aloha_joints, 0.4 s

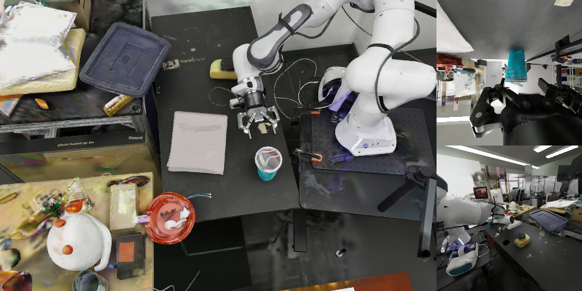R joints -93 69 63 -137 -13 120 -119, 347 81 116, -29 88 -36, -95 -32 -1, 88. Camera 443 720 1252, 5 -46 -89, -100 -10 0
[-1.627, 1.205, 1.100, -2.392, -0.221, 2.086, -2.078, 1.00]

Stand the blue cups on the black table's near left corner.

[-1.623, 1.195, 1.112, -2.372, -0.199, 2.060, -2.069, 1.00]
